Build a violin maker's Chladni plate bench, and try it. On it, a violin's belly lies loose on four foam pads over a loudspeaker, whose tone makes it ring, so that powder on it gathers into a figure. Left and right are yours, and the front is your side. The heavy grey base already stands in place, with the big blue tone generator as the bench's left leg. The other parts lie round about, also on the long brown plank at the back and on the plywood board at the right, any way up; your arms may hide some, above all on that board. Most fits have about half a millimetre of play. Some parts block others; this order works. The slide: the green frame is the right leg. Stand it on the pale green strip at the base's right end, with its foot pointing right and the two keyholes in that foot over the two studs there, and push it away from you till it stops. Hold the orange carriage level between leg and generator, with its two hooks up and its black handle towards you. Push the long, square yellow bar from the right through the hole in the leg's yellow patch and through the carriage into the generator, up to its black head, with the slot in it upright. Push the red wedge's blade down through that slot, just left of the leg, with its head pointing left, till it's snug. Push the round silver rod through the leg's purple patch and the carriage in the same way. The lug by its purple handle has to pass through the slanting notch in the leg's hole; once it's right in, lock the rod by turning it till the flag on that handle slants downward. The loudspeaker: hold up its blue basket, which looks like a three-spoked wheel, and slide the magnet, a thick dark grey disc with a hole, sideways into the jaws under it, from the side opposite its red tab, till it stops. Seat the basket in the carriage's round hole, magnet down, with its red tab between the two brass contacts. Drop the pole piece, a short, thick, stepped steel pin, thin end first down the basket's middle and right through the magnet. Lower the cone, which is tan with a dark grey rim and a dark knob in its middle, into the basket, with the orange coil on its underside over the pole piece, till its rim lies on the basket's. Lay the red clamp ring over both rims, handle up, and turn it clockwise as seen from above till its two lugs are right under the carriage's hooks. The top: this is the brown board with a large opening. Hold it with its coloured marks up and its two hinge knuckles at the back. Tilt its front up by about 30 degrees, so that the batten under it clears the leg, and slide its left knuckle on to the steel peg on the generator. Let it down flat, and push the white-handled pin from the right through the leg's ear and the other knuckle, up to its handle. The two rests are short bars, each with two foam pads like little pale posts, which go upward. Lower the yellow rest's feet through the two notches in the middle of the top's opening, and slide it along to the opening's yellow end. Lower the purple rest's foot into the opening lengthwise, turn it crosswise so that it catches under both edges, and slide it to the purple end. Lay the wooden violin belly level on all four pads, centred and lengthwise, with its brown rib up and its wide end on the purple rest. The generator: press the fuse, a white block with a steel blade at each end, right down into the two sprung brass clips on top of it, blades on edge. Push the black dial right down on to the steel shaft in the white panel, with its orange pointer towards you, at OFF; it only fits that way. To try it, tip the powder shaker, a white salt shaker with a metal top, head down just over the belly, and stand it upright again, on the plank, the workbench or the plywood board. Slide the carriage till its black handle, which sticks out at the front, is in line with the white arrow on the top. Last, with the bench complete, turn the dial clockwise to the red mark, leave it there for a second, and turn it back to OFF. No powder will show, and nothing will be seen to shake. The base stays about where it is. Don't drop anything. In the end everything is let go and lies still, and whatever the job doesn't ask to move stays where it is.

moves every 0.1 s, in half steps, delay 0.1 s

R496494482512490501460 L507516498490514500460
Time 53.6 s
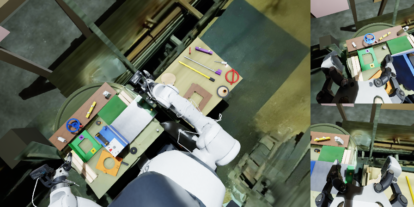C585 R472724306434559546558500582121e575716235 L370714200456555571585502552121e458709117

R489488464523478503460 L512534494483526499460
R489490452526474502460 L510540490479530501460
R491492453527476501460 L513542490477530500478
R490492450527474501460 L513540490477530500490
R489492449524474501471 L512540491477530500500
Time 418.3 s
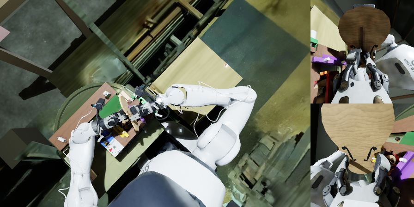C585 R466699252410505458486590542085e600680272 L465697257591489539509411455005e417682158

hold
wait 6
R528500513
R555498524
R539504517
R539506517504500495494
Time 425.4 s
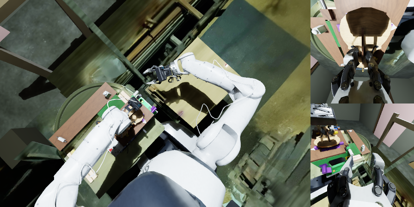C585 R483711305406518471468483593050e601670278 L458722249499600500574501433019e423626187

hold
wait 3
L498470499
L500438500
L483432499506494499525
L465446493507486500525
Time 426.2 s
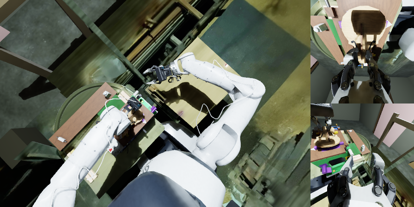C585 R483711305406518471468483593050e601670278 L457713248500600501575501434028e421622183

L442472484509476502516
L435490480512472501500
L448500483509478502500
L448502483509478502500
L439504481510472503500
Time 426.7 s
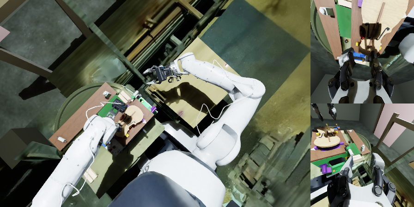C585 R483711305406518471468483593050e601670278 L445710244498600508587506450044e415619173

L446504482509478502500
L451504482509478502500
L439506481510472503500
L448506483507478500500
L449508481507478500500
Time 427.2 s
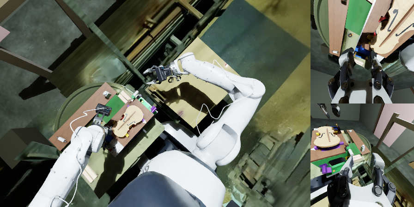C585 R483711305406518471468483593050e601670278 L429711239493599515596511474044e409620161

L439512481512474501500
L448512483509478502500e480522457
L450514480507478500500e482528461
L446518479510474500500
L451516482509478502500
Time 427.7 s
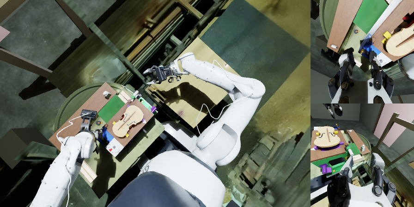C585 R483711305406518471468483593050e601670278 L415714235487597522599514497044e405623151

L452520481507478500500
L442522481510474500500
L446522479507476500500
L447524480507476500500
L442528481509474502500
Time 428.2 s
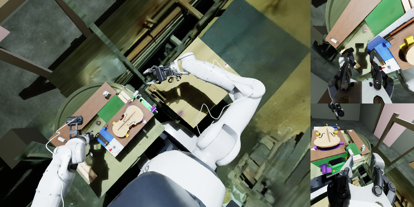C585 R483711305406518471468483593050e601670278 L402718230481595526597514518044e403628142

L445528480508476503500e493534470
L447530480509478502500e495538471
L445534480510474500500
L445532480507476500500
L449532481507476500500
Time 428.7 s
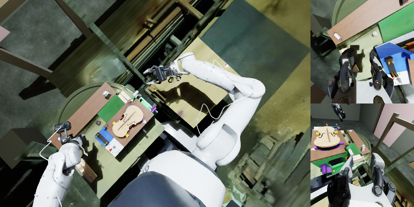C585 R483711305406518471468483593050e601670278 L388726225474592528591514540044e401635136

L442536481509474502500
L445536480509476502500
L446538479509476502500
L443540479510474500500
L444542478507476500500
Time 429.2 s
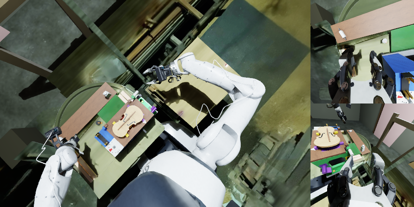C585 R483711305406518471468483593050e601670278 L374735221466589529579510560044e401642133

L444542478507476500500e502542491
L445544480509476502500e503546492
L444546478509474502500
L447548477507474500500
L445548480509476502500
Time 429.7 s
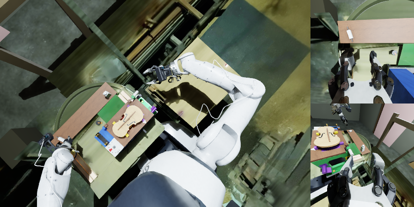C585 R483711305406518471468483593050e601670278 L360745216459587528564506577044e402650132

L449544481509478502500
L468530486504486501500
L476524492503490500500
L474522495504488501500
L473522492504488501500
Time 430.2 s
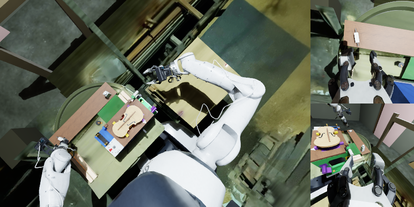C585 R483711305406518471468483593050e601670278 L350753213454585526552502585044e403656134

L480520493504492501500
L484516495502494501500
L486512495502494501500
L488510499502494501500
L488510496502494501500
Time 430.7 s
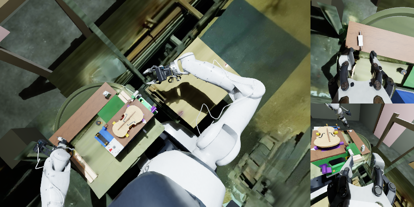C585 R483711305406518471468483593050e601670278 L346756212452584525547501588044e403659135

L490510497503496500500
L488510496503496500500
L491506498
hold
hold
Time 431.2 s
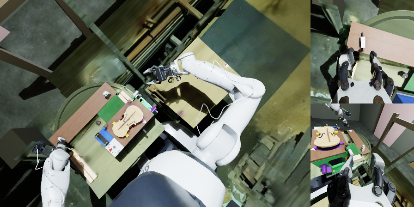C585 R483711305406518471468483593050e601670278 L344758211451584524544500590044e404662137

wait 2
L487524510
L476540515
L476542512497498500500
L484526505
L489522504
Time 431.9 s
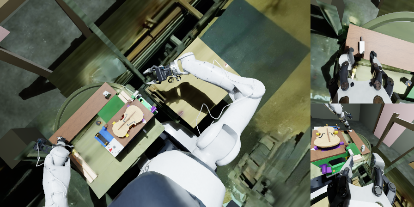C585 R483711305406518471468483593050e601670278 L340764214451584525544500590044e405665143

L488524503
L489524502
L492520501
L493516500
L496512499
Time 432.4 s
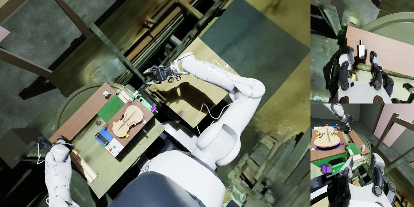C585 R483711305406518471468483593050e601670278 L338769216451584524544500590044e407669149

L496512499
L494514501
L494514501
L496510499
L500506497498500499460
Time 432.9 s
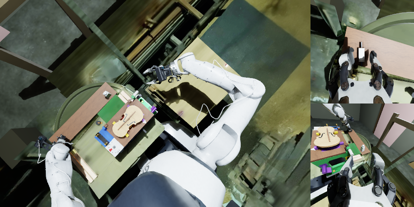C585 R483711305406518471468483593050e601670278 L336771216451584524544500590044e409671152

L500502497498500499460
L501502498498500499470
L501502498500500500484
L501502498500502500484
L501502498500502500484
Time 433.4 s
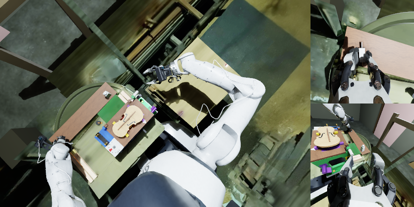C585 R483711305406518471468483593050e601670278 L336772216451584524544500590018e409671152

hold
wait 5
L501472498
L501442498
L522422507
L547422511502506501490
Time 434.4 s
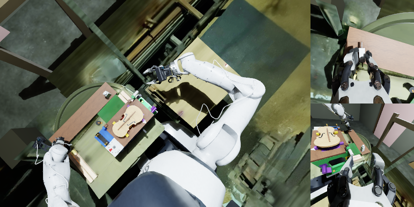C585 R483711305406518471468483593050e601670278 L337766215452584523544501590018e406667147

L574430519503510500490
L585432517503510500490
L592436517503512500490
L588436517503510500490e498480453
L589436515502510501490e500484460
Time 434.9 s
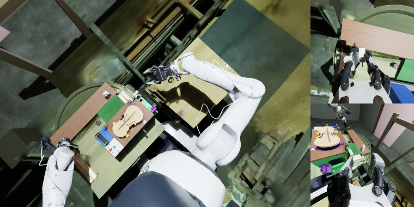C585 R483711305406518471468483593050e601670278 L359748216453584526551501586018e403656133

L592436515503510500490
L593438516503510500490
L588436517504510501490
L579444515503510500490
L567452511502508501490
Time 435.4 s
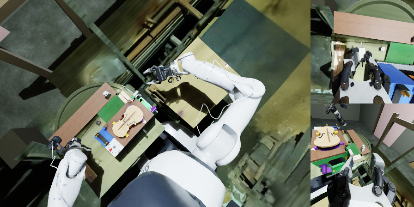C585 R483711305406518471468483593050e601670278 L382735218457585531557500582018e402650128

L557456511502506504490
L553456510501508506490
L556456510499510504490
L558460509500510503490
L560462510502510504490
